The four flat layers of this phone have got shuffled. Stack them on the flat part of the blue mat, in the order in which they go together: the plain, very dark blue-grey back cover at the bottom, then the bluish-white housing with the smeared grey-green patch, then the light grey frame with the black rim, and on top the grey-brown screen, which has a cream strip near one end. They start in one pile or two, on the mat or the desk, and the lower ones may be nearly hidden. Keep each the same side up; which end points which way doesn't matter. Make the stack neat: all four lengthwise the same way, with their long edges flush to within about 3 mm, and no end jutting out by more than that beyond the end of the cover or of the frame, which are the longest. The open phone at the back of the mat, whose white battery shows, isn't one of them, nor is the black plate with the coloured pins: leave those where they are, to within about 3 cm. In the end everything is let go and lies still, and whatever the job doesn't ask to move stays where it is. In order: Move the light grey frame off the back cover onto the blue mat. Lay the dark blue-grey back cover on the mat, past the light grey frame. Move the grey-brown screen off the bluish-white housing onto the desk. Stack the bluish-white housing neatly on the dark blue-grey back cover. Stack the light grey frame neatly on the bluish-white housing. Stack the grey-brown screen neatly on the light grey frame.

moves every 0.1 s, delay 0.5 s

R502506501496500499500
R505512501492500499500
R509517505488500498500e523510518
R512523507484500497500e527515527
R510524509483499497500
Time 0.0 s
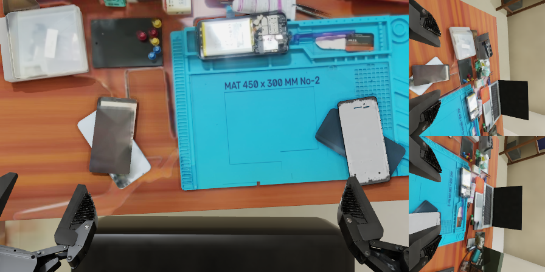C589 R557623246485556581599502516083e578538124 L449628243514559579599498483083e429538124

R509523509483499498500
R512524509483499497500
R514525509483500496500
R513526508483500497500
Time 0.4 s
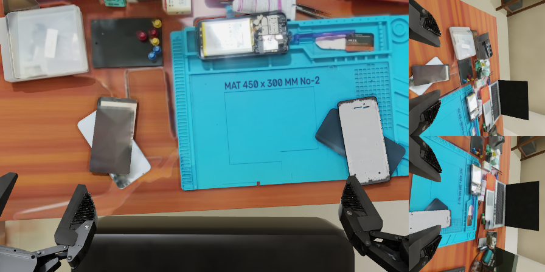C589 R560631245487569571599502515083e582541128 L449628243514559579599498483083e429538124

R511526508483500497500e506517554
R511527507482500497500e505514558
R513525507483500497500
R508515506490500498500
